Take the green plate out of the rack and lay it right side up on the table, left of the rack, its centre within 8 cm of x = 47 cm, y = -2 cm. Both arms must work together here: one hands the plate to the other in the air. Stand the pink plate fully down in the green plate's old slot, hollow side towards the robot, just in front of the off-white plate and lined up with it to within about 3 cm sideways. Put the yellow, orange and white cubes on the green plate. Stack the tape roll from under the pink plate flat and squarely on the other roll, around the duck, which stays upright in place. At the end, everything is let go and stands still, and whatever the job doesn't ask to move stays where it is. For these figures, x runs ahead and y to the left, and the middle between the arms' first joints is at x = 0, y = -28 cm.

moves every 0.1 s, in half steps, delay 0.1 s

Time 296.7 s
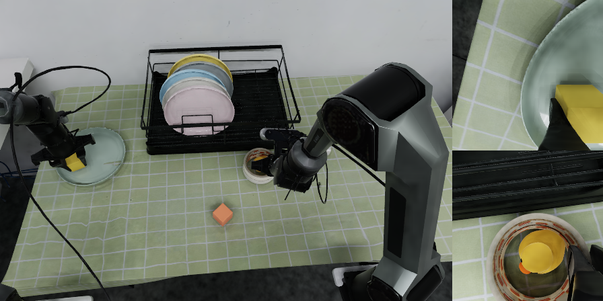C558 R537670346502582558600501496010 L403673343500600499588501547031

hold
hold
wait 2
R500500500500500500514 L500500500500500500516
R500500500500500500510 L500500500500500500516
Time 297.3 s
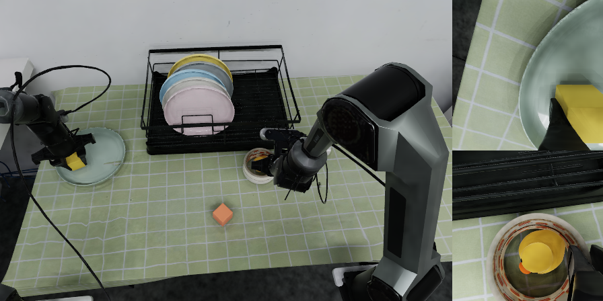C558 R537670346502582558600501496012 L403673343500600499589501546032

R500500500500500500507 L500498500500500500513
L500498500
hold
hold
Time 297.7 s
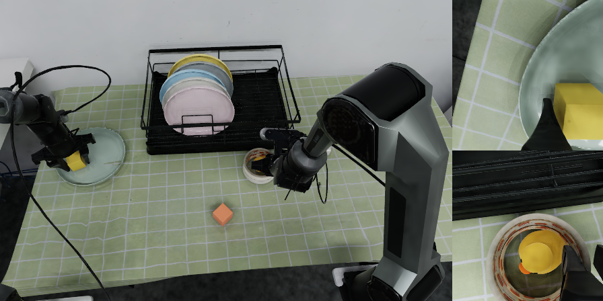C558 R537670346502582558600501496020 L403673343500600499589501546045

R500482498 L500480498
R500464498 L500462498
R502446498 L507444493498502500500
R505440495 L514436486496504499500
R539446498498510498500 L556448462492518501500
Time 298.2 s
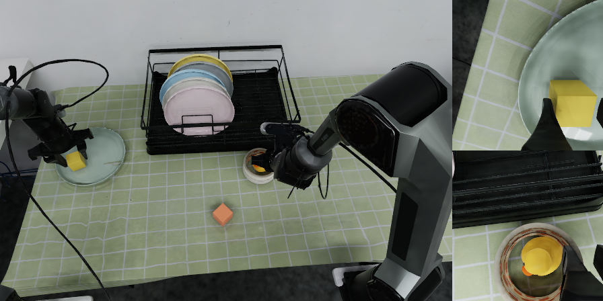C558 R536662347502580559600501496020 L404666344500600501589500546045

R574454503498522498500 L594464442490532500500
R617464514503536496500 L627478423490546500500
R640468522505542497500 L637486412490554502500
R650470527507546495500 L638486418493558503500
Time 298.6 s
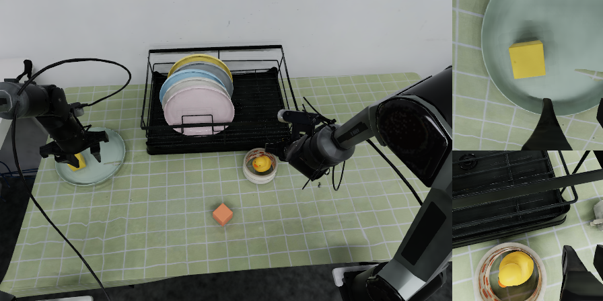C558 R551656350512579559598500480020 L422660335500600497597501526045

R653468534511548496500 L637484424497560504500
R651468542513548494500 L638486434504562503500
R648466551515548494500 L637488440506564501500
R644476567515544492510 L636490444508564499500
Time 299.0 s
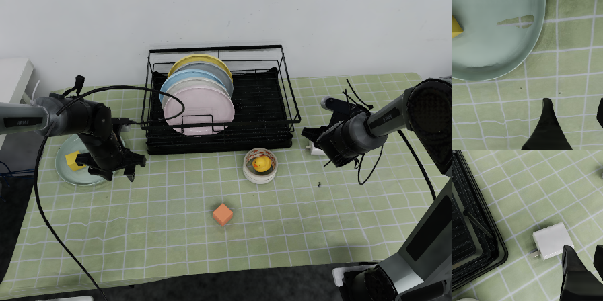C558 R575651357531575559589500454020 L447657324499600498600501491045

R638494574513542492510 L636490446508564499500
R631512581511536492520 L638490446510562498500
R624520588511532492515 L639490449513562496500
R607522581509526491518 L644488456515558492508
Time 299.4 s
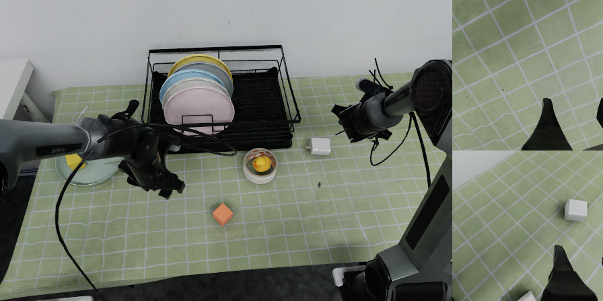C558 R597652370546569556576501435043 L470656315501600502590500457045

R590522573509522491511 L649486462516556490508
R565516551507516495509 L632490468516548490508
R549512534505512497505 L616498469513542492500
R530506517502506498500 L580502478509530495500
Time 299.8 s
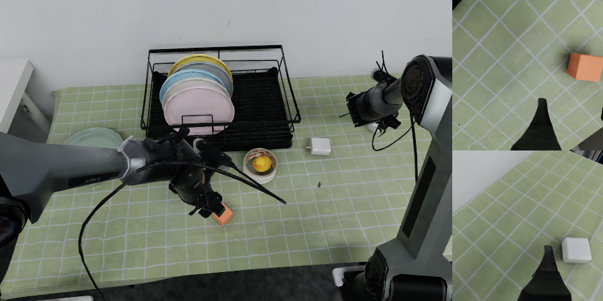C558 R609656381554564554570502428057 L493654309509599509575499434056

R515502506 L557504486507520497500
R508500499 L529504496504512499500
R506498499 L510506502502506500500
R506498499 L501506504
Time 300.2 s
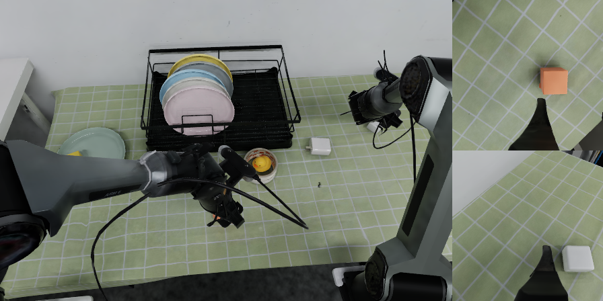C558 R610656382555564554569502428058 L501653307512599510569499428056

R506498499 L499506504
R506498499 L499506504
L497506504
L498506502
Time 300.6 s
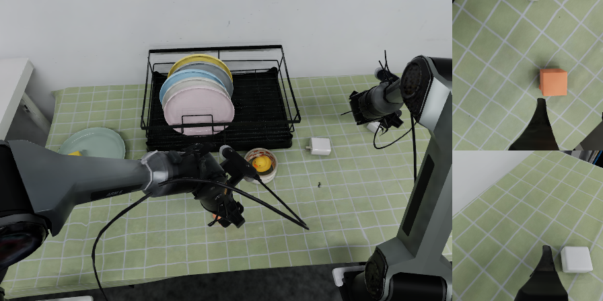C558 R611656381555564553569502427058 L501654307512599510569499427056

L498502502
hold
hold
hold
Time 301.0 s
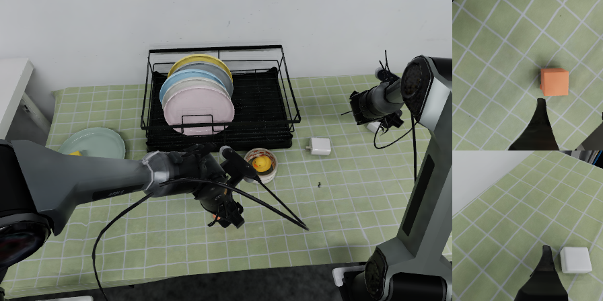C558 R611656382555564553569501427058 L501654307512599510568499427056

R496506475500502500500 L501522504502496500500
R492514448500506500500 L503546507502494500500
R504542458 L505574507500492500500
R518560489 L505592505498490500500
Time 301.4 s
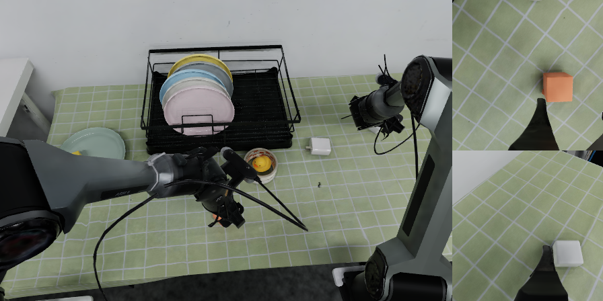C558 R611659376557564551567500426058 L501660309512599512569500428056

R524566516 L504584503498492500500
R531568525 L502570502
R527552524 L502548502
R519538521 L502536502
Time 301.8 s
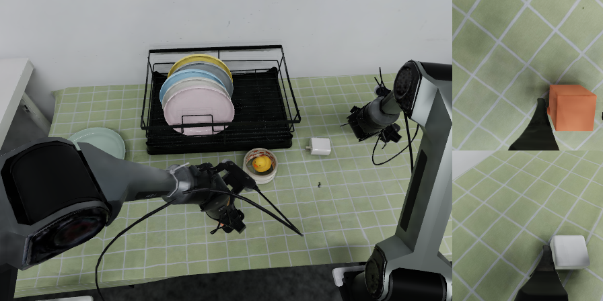C558 R616669379557564551567500426058 L502672309511599511571500429056

R510522512 L500520500
R503512505 L502508500
R500506500
R498504500
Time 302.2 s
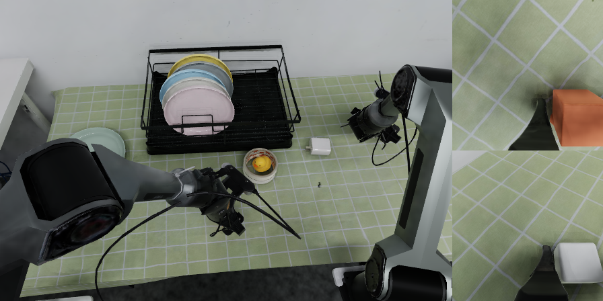C558 R617672380557564552567500426058 L502675309511599511571500429056

R498504500
R498504500
R498504500
hold
hold
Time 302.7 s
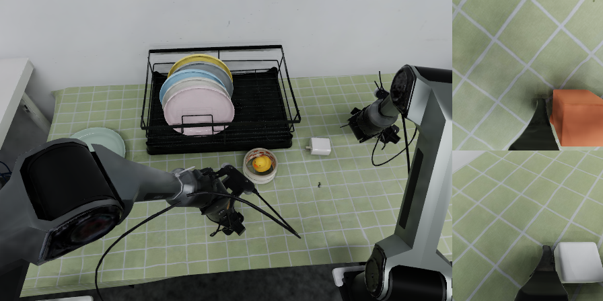C558 R617672380557564552567501426058 L502675309511599511572500430056

hold
hold
R498500500500500500460 L500500500500500500460
R498500500500500500460 L500500500500500500460
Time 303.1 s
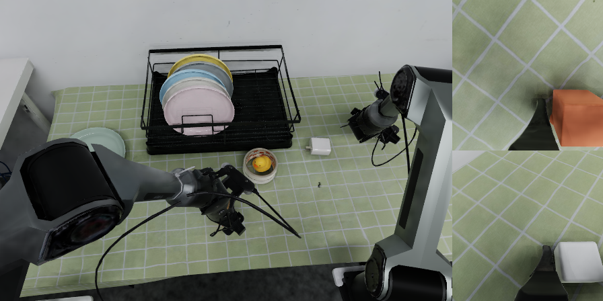C558 R617672380557564552567501426044 L502675309511599511572500430043

R498500500500500500460 L500500500500500500460
R498500500500500500467 L500500500500500500469
R498500500500500500467 L500500500500500500469
R498500500500500500467 L500500500500500500469
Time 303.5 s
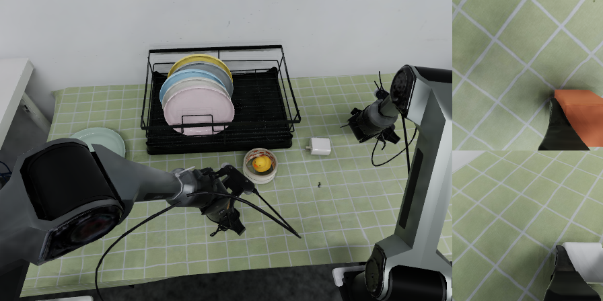C558 R617672380557564552567501426034 L502675309511599511572500430031

L500474502503500496490
L500448502505502493490
L471418516507494493490
L441400529507488493490
L395424549502476500490
L365452560497468506490
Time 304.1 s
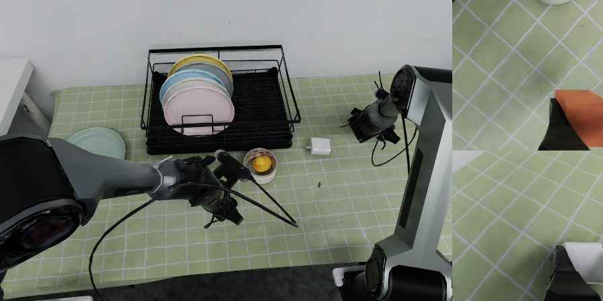C558 R617672380557564552567501426034 L497660315517597518575499434031

L349474564493462509490
L345480561491458507490
L349480562493456505490
L351480560493456503490
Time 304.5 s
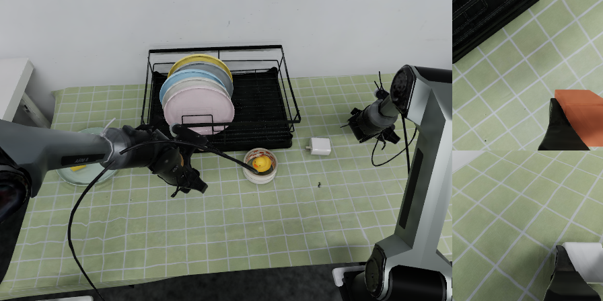C558 R617672380557564552567501426034 L473656328509598519589501454031

R502472500502498500490 L351482560493456503490
R502444500506496501490 L351482558494456501490
R468416483504486503490 L355486563496456501490
R438400466499478506490 L358488567498458500490
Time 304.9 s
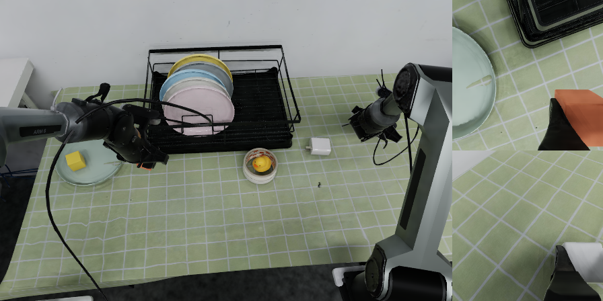C558 R616666379556563554568503427034 L449654339503598520598501478031

R397424444489466508490 L360504567496460499490
R367452431480456509490 L358518565494462499490
R352474423476450509490 L365534564492466499490
R349480418476448509490 L369544563490468496490
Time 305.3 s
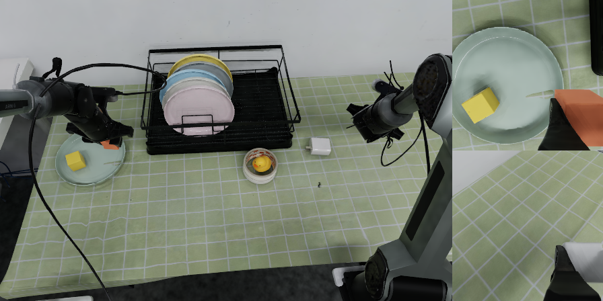C558 R599655369542570558580501440034 L426656353499598520600501500031

R348482420481444507490 L393558550492474497490
R346484424483442505490 L415568538494480497490
R341488429483438505490 L455564517494490497490
R340490433485436506490 L482556509
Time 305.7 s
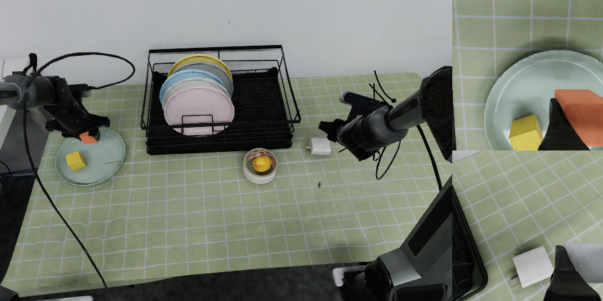C558 R574652356521577561594500467034 L410667360497599516599501513031

R338492437485432504490 L497540506
R338496437487432504490 L501530504
R335498442490430502490 L501516504
R335500444490432502490 L501508504
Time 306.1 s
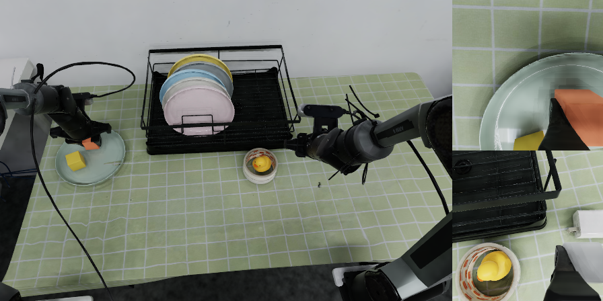C558 R548652347497581559600502503034 L410673360497599515599501513031

R334502446490432502490 L502502502502500498515
R333500452491434503490 L502500502502500498515
R332502458493436503490 L502476500500500498514
R332508458494438501490 L501452496
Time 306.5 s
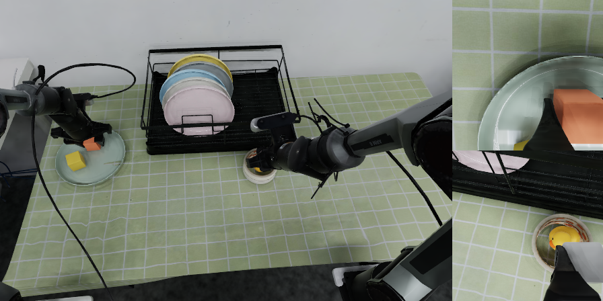C558 R521652340476583550593505537034 L410673361497599516599501513045

R332512458494440501490 L500428488
R332512458496442501490 L499408482
R332512458498446502490 L495402443504498501500
R335512456500446502490 L491404403506498501500
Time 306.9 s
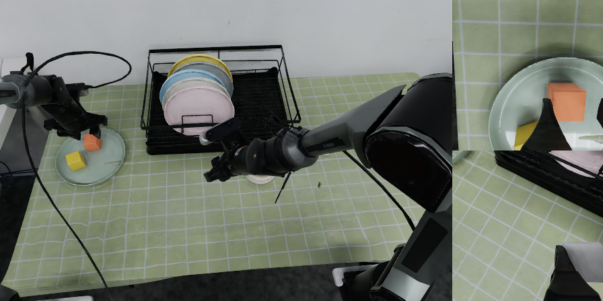C558 R493653334460583539577507564034 L410660359497598518599500513046

R335512456499450504490 L489408373510496504500
R336512459501452504490 L486408370517496505500
R336512461503454507490 L485406372527496506500
R335512464505454507490 L483406372533496507500
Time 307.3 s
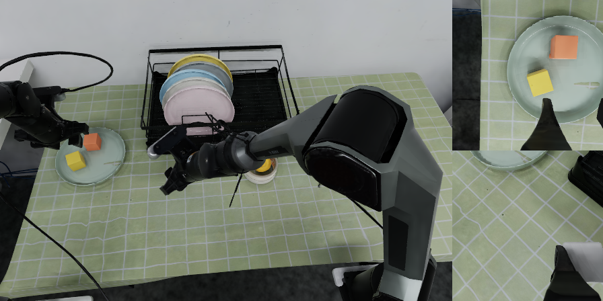C558 R466656328448581528558509581034 L408644338495596526599500516046

R337510471507456509490 L483408374541496510500
R336510477508458511490 L485408374547494513500
R339508495512462514490 L486416382552492516500
R340508512514466516490 L487420391556490517500
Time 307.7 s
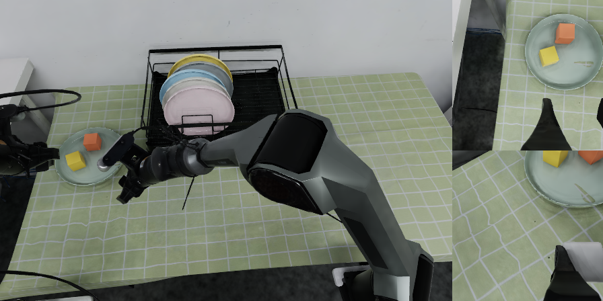C558 R438658326437575520538508592034 L406628318488586549598502520046

R377504560516478517490 L487436413552492518500
R411500602518488515490 L490450432546492517500
R452512616516496513490 L493468454534494513500
R479524622515500510490 L495478469525496510500
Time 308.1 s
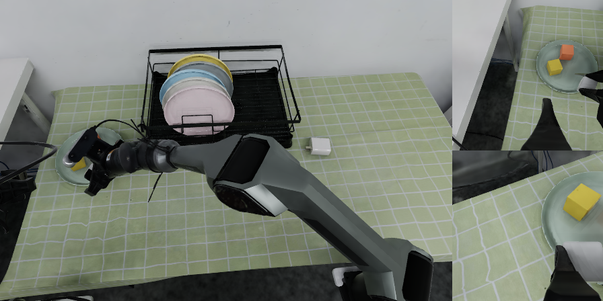C558 R419660337428566520529503596034 L404618305479568570597505525046

R496538580509502505490 L495482477521496507500
R498546536 L495486479517496507500
R499540508 L496492485511498506500
R494528497 L499498492506500503500
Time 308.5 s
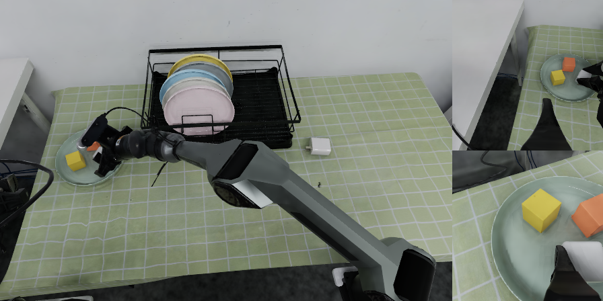C558 R419668348427565524531500595034 L403615302475560576596506528046

R494510499
R492496501
R494492501
R496492501
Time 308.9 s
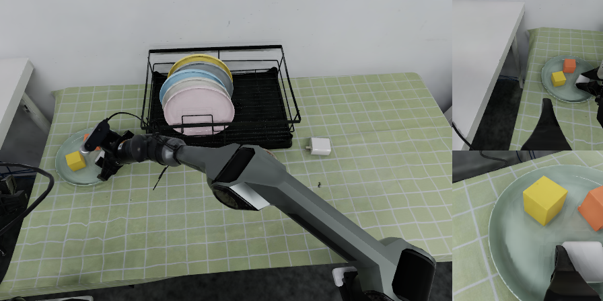C558 R419671348427564523531501595034 L403615302475560576596506527046

R496492501
R496492501
R496492501
R498494500
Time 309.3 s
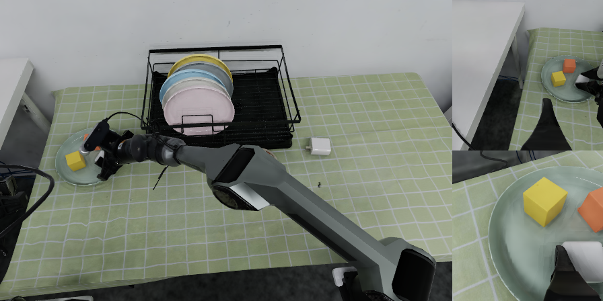C558 R419670348427564523530500595034 L404615302475559576596506527046

R498496500
hold
hold
hold
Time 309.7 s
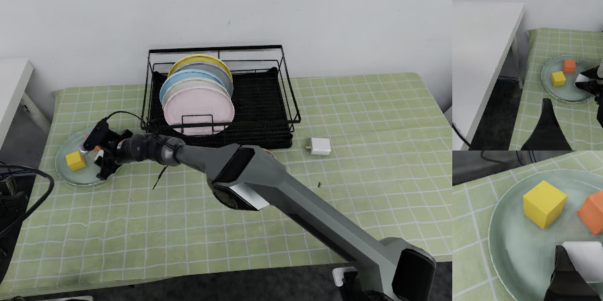C558 R418670348427564523530500595034 L404615302475559576596506527046

hold
R500500498500498500514
R500500498500498500513
R500500498500498500511
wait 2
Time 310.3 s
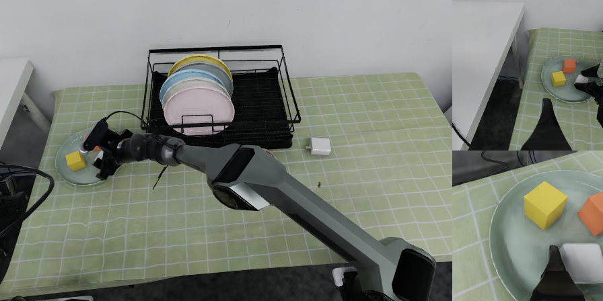C558 R418670348426563523530500595045 L404615302475559576596506527046

hold
R502482500
R502464500
R507446497
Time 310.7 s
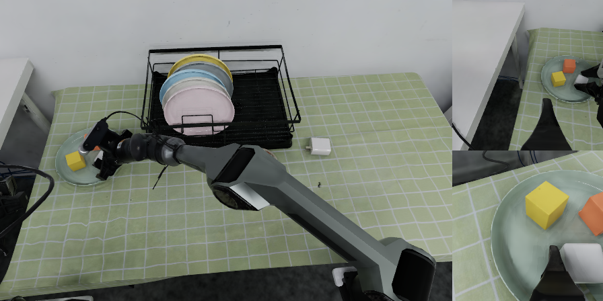C558 R418669348426564522529500596045 L404615302475559576596506527046

R509432495498500500500
R523440481496498499500
R535454467494496499500
R547466461
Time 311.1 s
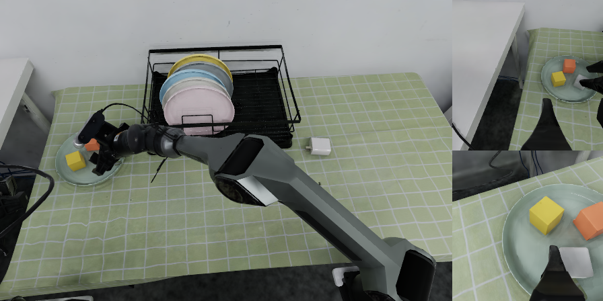C558 R421660344427565519527502596045 L404615302475559576596506527046

R550468463
R545466481504504501500
R539464494508506501500
R529468507508506501500
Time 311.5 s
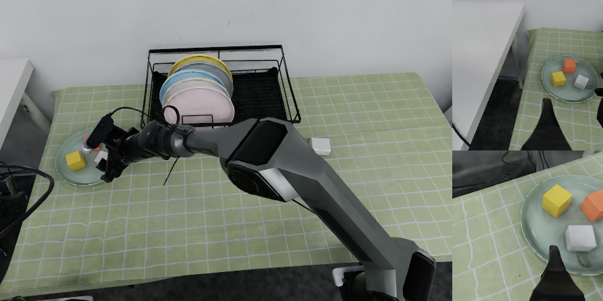C558 R429655339427566519527503596045 L404615302475559576596506527046

R522474514508506501500
R512484512506506503500
R509490509
R505494507
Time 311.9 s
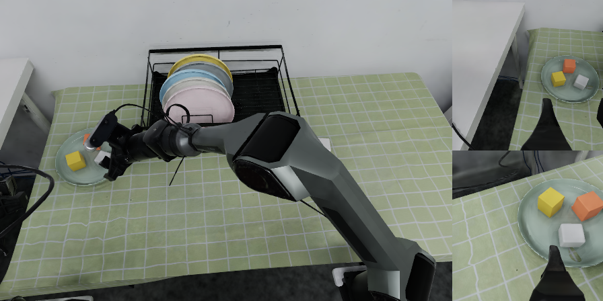C558 R431653339426564522529501596045 L404615302475559576596506527046

R505494507
R503492507
R503494505
R503494505
